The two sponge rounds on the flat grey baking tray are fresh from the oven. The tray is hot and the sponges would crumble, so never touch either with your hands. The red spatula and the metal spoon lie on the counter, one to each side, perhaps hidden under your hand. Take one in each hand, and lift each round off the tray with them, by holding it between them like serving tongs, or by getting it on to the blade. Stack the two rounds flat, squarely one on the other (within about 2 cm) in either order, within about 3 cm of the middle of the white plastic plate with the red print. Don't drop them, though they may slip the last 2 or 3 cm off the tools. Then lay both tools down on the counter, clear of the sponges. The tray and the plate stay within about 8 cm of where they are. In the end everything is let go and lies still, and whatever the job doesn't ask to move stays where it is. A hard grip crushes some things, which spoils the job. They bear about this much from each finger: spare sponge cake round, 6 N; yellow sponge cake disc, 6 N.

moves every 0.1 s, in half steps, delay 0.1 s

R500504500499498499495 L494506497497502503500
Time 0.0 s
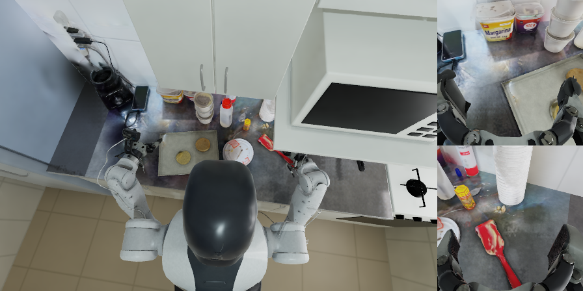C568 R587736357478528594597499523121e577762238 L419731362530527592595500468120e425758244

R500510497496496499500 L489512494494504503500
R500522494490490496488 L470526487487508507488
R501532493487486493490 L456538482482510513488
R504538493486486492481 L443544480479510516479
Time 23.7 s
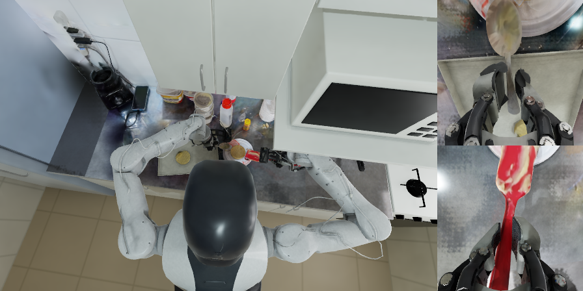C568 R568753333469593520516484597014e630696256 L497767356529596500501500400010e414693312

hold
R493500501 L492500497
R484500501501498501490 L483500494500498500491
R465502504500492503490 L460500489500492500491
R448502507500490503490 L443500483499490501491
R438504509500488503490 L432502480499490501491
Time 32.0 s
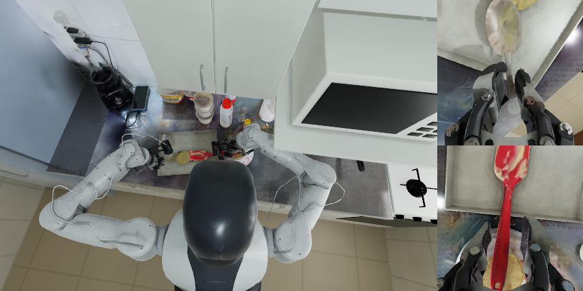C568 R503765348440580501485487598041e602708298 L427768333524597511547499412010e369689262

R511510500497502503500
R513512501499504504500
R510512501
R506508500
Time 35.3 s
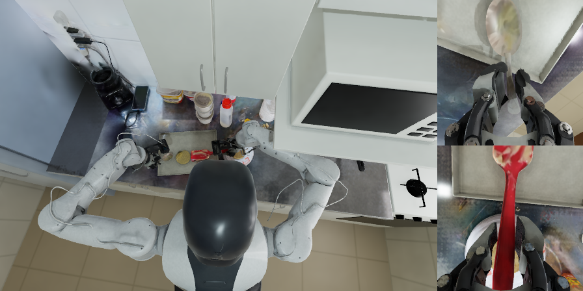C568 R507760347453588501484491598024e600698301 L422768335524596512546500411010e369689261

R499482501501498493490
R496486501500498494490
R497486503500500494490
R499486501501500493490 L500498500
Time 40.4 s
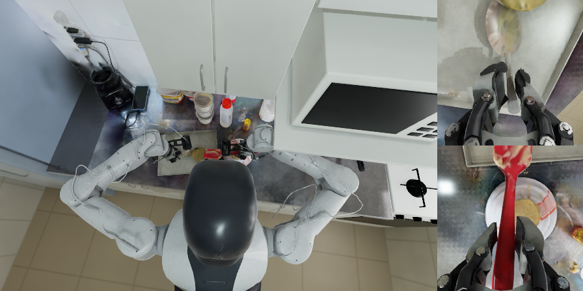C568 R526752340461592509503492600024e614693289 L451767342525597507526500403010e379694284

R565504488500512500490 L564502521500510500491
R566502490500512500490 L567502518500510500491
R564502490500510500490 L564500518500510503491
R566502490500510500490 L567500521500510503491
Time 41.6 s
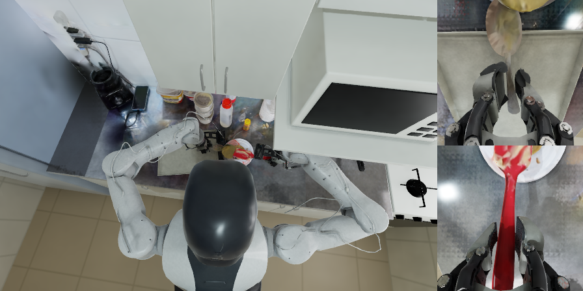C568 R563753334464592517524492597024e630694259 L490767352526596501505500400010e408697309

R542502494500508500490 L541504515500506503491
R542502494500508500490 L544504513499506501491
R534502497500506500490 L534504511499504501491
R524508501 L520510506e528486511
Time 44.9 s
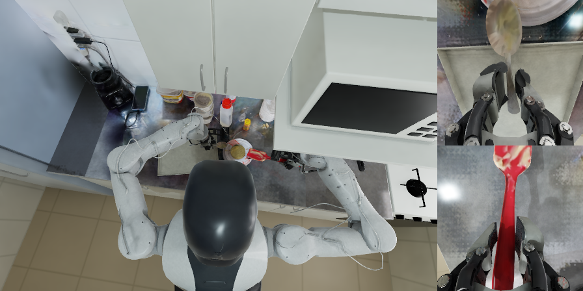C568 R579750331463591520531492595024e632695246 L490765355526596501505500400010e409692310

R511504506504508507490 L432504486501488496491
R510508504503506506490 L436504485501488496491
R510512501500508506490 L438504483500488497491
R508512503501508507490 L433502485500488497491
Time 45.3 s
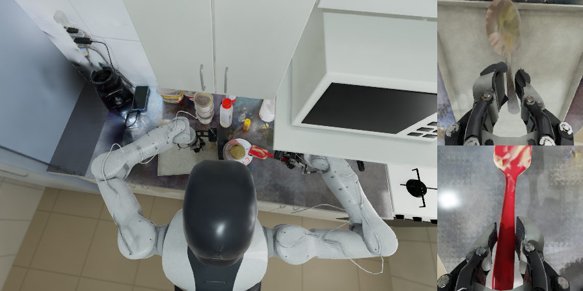C568 R581751332461589524537491592024e632695243 L476766353529596505514501401010e397692303

R510514501501508507490 L429504486501488496491
R506510500501504504490 L455504489500492497491e463512466
R504510501501504504490 L455504489500492497491e466514466
R506510503503506506490 L445500487501490496491
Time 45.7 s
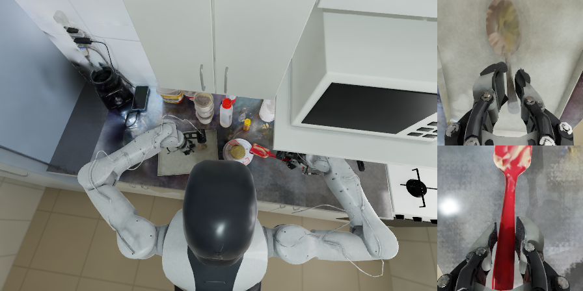C568 R582753333458587528541491591024e632695241 L465766351530595507521501402010e387693294

R511512503503508506490 L428502488500488497491
R507510501501506504490 L459500490500494497491
R506510500500506506490 L458500492503492497491
R506510503501506507490 L445500487501490496491
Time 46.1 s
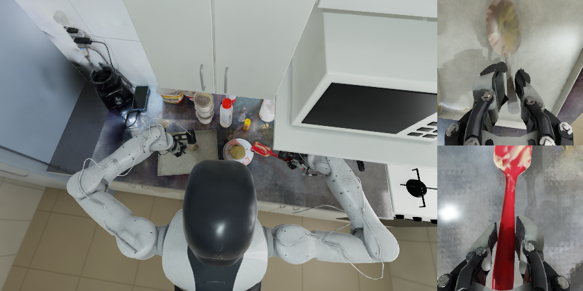C568 R584754334457585531546491589024e632696239 L454767349532594510527501404010e380693286

R510514504503508506490 L426504486500486497491
R504510501501506504490 L459502490501492499491
R503510500501506504490 L458502489501492499491
R504510504504506507490 L445502487501490496491
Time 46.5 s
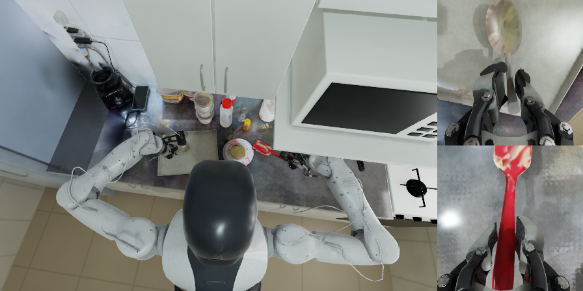C568 R586756335455582535550490586024e632696237 L443767347533594513534501406010e375691277

R507514501504506507490 L425504488501486496491
R506510500500504503490 L459502490500492497491
R504510501500506503490 L458502489501492499491
R503510506503508506490 L445502487503490497491
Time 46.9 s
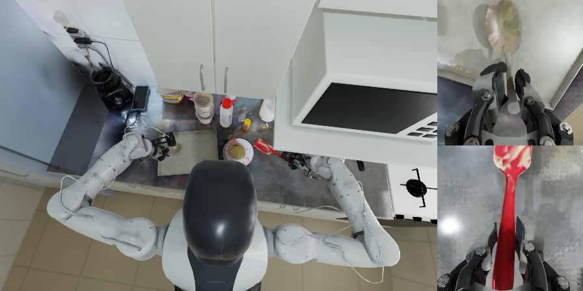C568 R587758336454580539554490583024e632696235 L432767345534593517541501409010e371690268

R506514503504508507490 L426506486500486497491
R506514503504508507490 L428506485500488497491
R506514503503508506490 L426504486501486499491
R504514504503508506490 L428504488503486497491
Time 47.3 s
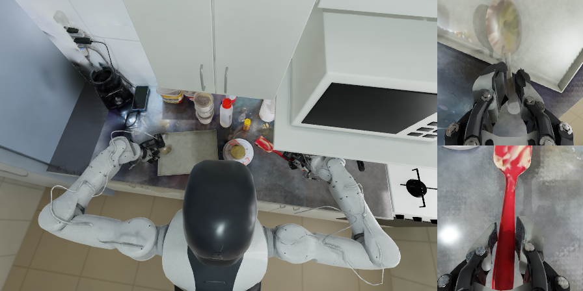C568 R588760337453576545560490580024e631696234 L417768343533592521550502413010e368688259

R504514504504508507490 L429506486501486496491
R506516503504508507490 L426506486500486497491
R506516503503508506490 L428506488501486499491
R504514504503508506490 L428504488503486497491
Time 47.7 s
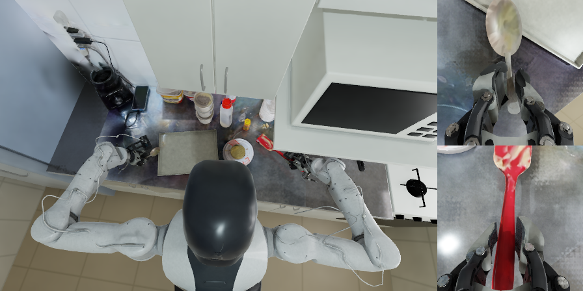C568 R589762339453573550565490576024e631696232 L403768340533591526558502418010e367686251

R503514506504506507490 L429506486503486497491
R504514504503506506490 L438506489501488499491
R503520503503506503490 L450512490501490499491
R500522503503504503490 L459514493501492499491
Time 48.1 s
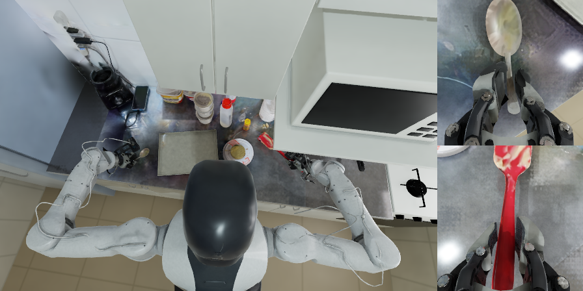C568 R590765340453569555569490572024e631696232 L390769339533589531564503424010e367685246

R500524500 L466516492499494499491
R499516501500502503490 L482510496
R497516500 L489512497500498500491
R496520499 L493516499
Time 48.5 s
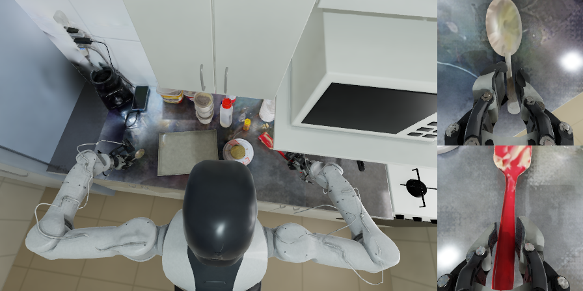C568 R591768341453568556570490571024e631696233 L386772338532589532566502425010e367685245

R497520500 L492516497500498500491
R497518500 L493514499
R499514499 L494512500
R497514497 L497512500
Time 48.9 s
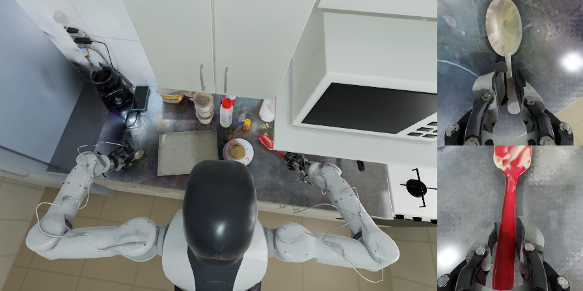C568 R591771341453568556570490571024e632696235 L384774337532589532567502426010e367685245

R497516500 L500512500
R497514500 L500512500
R496508499 L500508500
R496502499 L501502501
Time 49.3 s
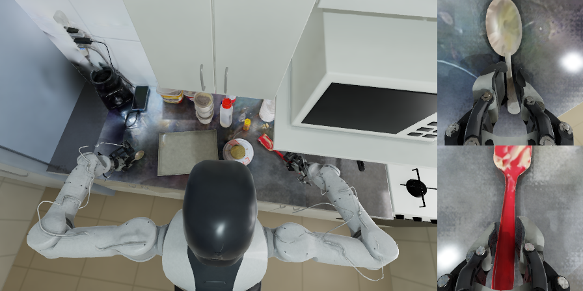C568 R591774341453568556570490571024e632696235 L384776337532589532567502426010e367685246

R496502499 L501500501
R496502499
R496500499
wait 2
R497500500501500501517 L500500500500498500531
R497500500501500501517 L500500500500498500531
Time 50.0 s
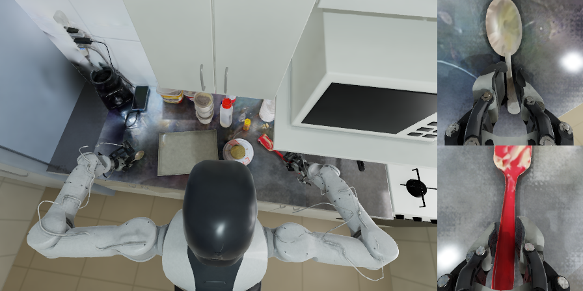C568 R591774341452568556570490571025e632696236 L384776338532589532568503426016e367685246

R500502500500500500514 L501500499500500500524
L501500499500500500507
hold
hold
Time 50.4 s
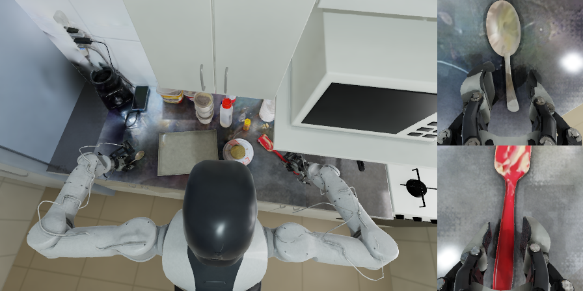C568 R590774341452568556570491571039e631696234 L384776337532589532568502426040e367685245

hold
R504480496500502500505 L496480496500500500506
R508460491500502500505 L493460493500500500506
R511428491503500500513 L487432493501500499513
R513410490503500500511 L486414492501500499510
R513414493503500500512 L486418494503500500512
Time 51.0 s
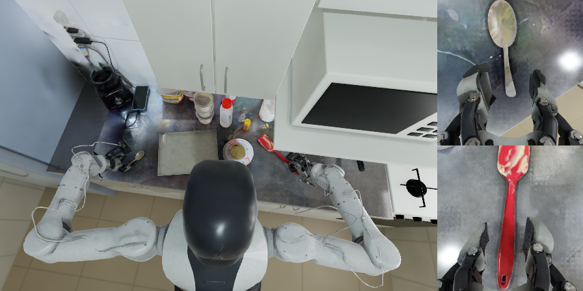C568 R592763337453569555570492570052e631696229 L382765334532590531568501427053e367684241

R510426496503500500507 L490432496504500501508
R506458500 L496462499503500500505
R503482503 L499486501
R500494500
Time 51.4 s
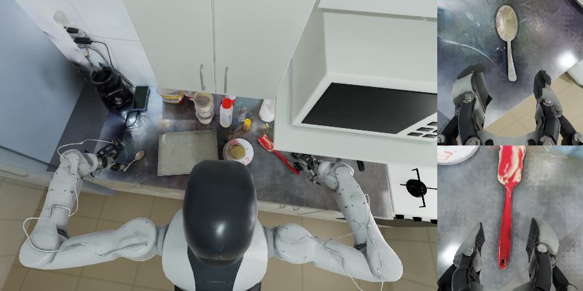C568 R594754337453568556571491570058e630695225 L380757334532589532568502427060e367682237

R500494500
R499494501
R499496501
hold
hold
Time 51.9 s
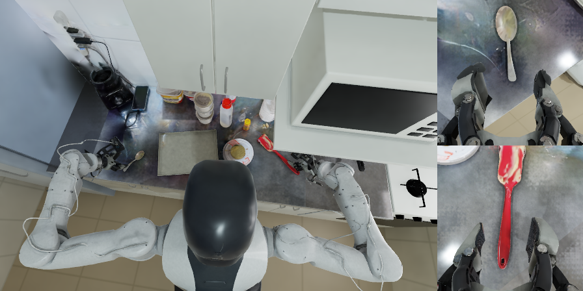C568 R594754337453568556571491570058e630695225 L380757334532589532568502427060e367682237

hold
hold
hold
hold
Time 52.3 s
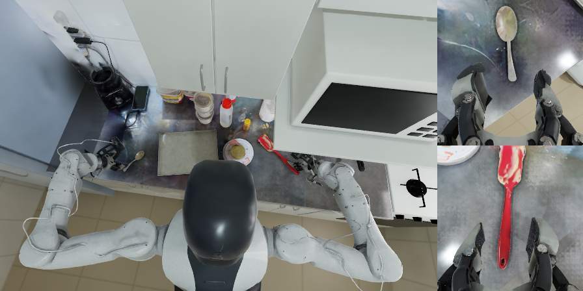C568 R594754337453568556570491570059e630695225 L380757334532589532568502427060e367682237

hold
hold
hold
hold
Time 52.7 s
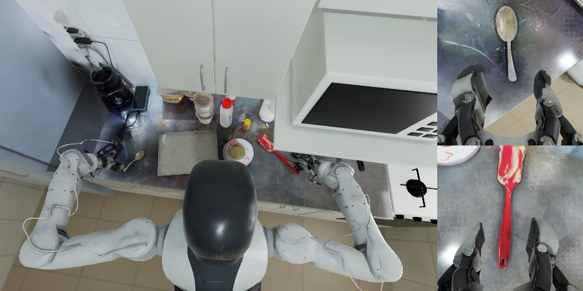C568 R594754337453568556570491570059e630695225 L380757334532589532568502427060e367682237

hold
hold
hold
hold
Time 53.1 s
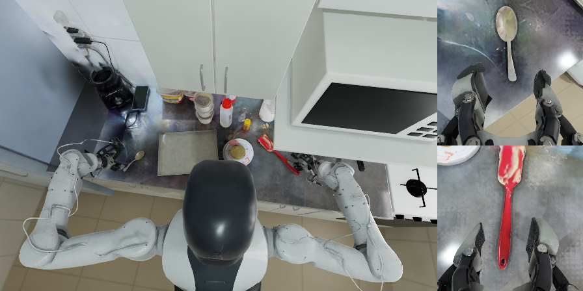C568 R594754337453568556570491570059e630695225 L380757334532589532568502427060e367682237

done
